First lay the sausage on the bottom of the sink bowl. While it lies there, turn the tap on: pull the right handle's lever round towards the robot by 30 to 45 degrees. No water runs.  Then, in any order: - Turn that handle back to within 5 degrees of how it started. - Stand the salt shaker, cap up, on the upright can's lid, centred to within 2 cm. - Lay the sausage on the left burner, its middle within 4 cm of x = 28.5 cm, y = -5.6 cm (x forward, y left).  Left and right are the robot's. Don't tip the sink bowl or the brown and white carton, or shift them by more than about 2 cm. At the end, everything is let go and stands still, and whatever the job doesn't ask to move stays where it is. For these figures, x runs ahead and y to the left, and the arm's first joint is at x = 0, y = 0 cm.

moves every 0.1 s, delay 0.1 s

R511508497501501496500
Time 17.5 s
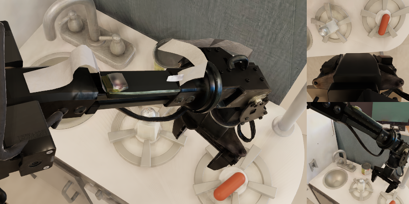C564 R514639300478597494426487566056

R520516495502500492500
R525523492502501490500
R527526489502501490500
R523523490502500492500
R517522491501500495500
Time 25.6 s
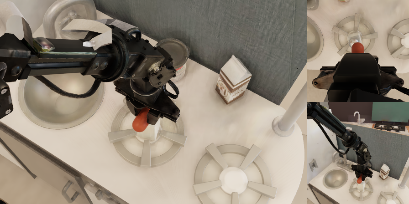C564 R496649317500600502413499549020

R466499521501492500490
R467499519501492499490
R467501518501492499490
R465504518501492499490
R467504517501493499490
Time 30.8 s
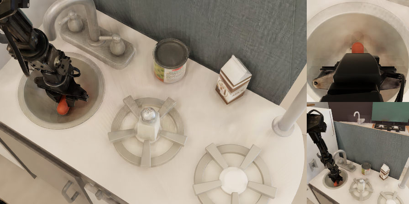C564 R457691343501600506405499530030

R497503498
R497502498
R497502497
R497502498
R497502498
R497503497
R497502498
R497502498
R497503497
R497502498
R497502497
R497502498
R497503497
R497502497
R497502497
R497502498
R496503498
R497489496499503500500
R497475493499508500500
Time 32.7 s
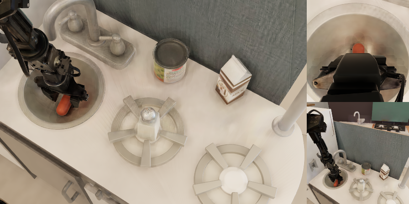C564 R457691343501600507405499531040

R500462494500512501500
R504455496501512501500
R508462496501514501500
R512471496501515502500
R516478495501516503500
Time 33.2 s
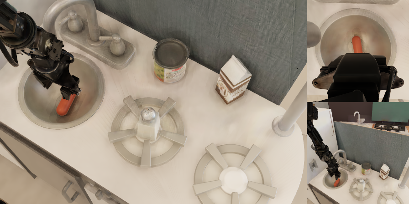C564 R457675341500600507414497552040

R519480495501517503500
R520481495500519503500
R520482496500519503500
R521482499501519504500
R521483501501519504500
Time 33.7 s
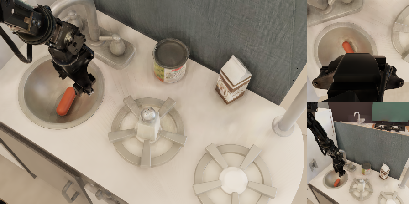C564 R466666339497600507434493575040

R520484507501519503500
R518486511501518503500
R516488517501518503500
R515491520501518503500
R511495522501517503500
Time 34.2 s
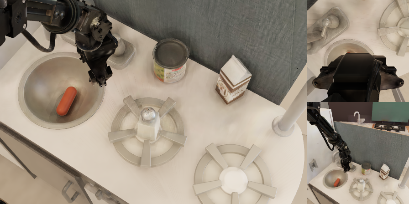C564 R475659343495599509464489593040

R509497522501518504500
R507500521499518505500
R507501521499517504500
R507506521500515503500
R507510520499513503500
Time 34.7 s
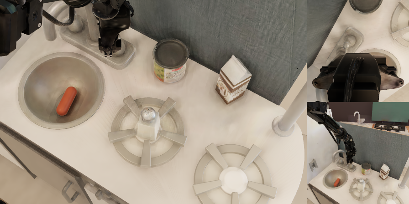C564 R480656356494599515497485599040

R504518513498507503500
R502522507
R500522502
R500517502
R500514501
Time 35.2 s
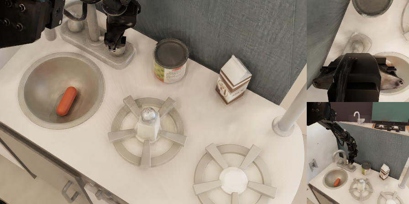C564 R482662361492599514507487599040

R501513500
R500512499
R500511500
R500511499
R500511499
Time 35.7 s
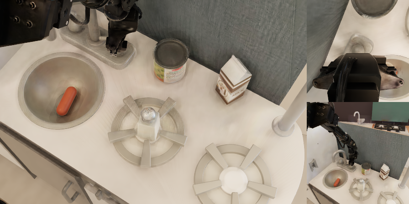C564 R482667362492599514508487599040

R500509499
R500506499
R500504500
R500503500
R500503499
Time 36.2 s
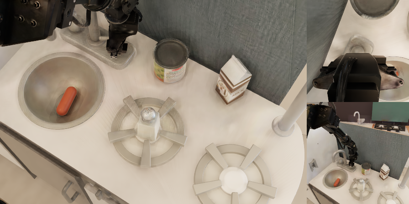C564 R482669362492599514509487599040

R500503498
R500503499
R500503499
R499503499
R499503499
R500503499
R500503499
R500503498
R499503498
R500503499500500500460
R500504499500500500460
R500503499500499500475
R499503497499499500485
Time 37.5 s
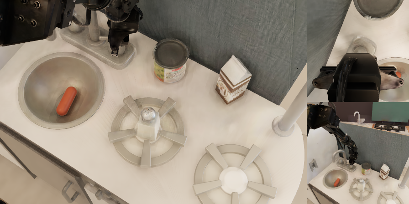C564 R483668363493599516509485598016

R499503497499499500485
R500503498499499500485
R500503498500492500490
R499502498500485500490
R499503497499483501490
R499503496498483501490
R499504495498483501490
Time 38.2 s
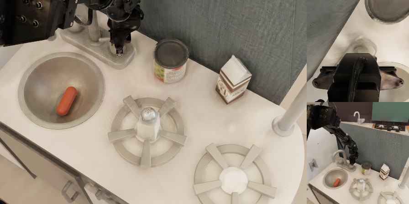C564 R483668363491598515490484598016

R499504495498483501490
R499504495498483501490
R499504495498483501490
R499504495498483501490
R499503495498483501490
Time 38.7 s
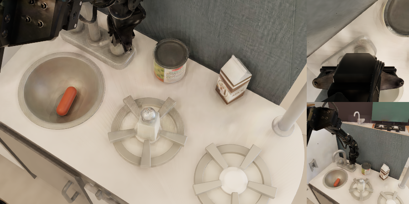C564 R483668363487599511462484591016

R499503495498485500490
R500503496498488501490
R499502496498493501490
R499504495498497501490
R499503495
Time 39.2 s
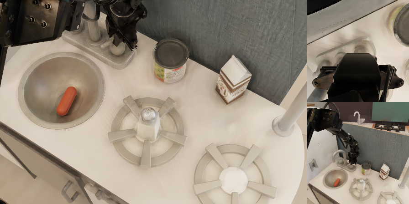C564 R483668363485598509446484583016

R499503496
R500503496
R499502496
R499503495
R499503496
R499503496
R500502496
R499503496
R499503496
R499503495
R499503495
R499502496
R499503496
R499503496498507500490
R499503496498515501490
R500502498499518500490
R500502497499518500490
R499502498499518500490
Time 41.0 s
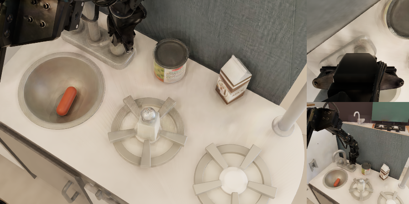C564 R483668363486598511464485592016

R499502498499518500490
R499502498500519500490
R499502498500519500490
R500502498500514499490
R499502499500511499490
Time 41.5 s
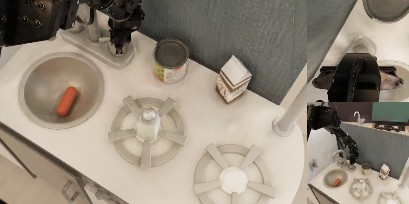C564 R483668363490598515499485599016

R499502499500505500490
R499502499
R499502499500499499525
R499502499500499499525
R499501500500499499520
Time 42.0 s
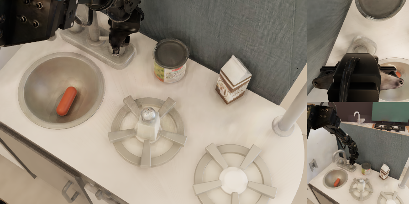C564 R483668363491598516508485599028

R498502499
R499502498
R499502498
R499502498
R498502498
R498502499
R499501499
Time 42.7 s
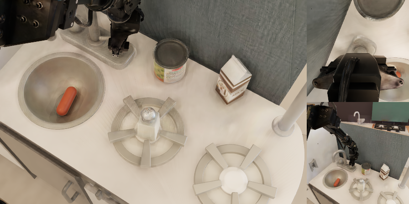C564 R483669363491598516508485598040

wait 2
R499491497
R499481495
R498473492500493500500
R498466490501486500500
R502472485501483499505
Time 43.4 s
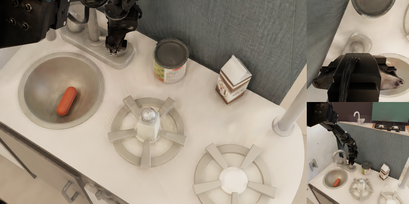C564 R482663360490599514503486599040

R506480481501484498505
R510488480501485496505
R511491481502484495500
R509493482502483494500
R510493482503484493500
